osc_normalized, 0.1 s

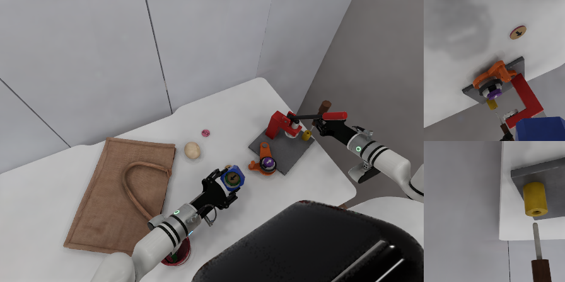R 351 -455 140, 93 -2 -36, 2 100 -1, 17. L 286 -78 175, 32 -89 -33, 90 16 41, 51. Camera 103 65 776, 45 -23 -86, -46 -89 0

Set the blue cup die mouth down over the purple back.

[0.000, 0.000, -0.008, 0.000, 0.000, 0.000, 0.99, 0.000, 0.000, 0.000, 0.000, 0.000, 0.000, -0.38]
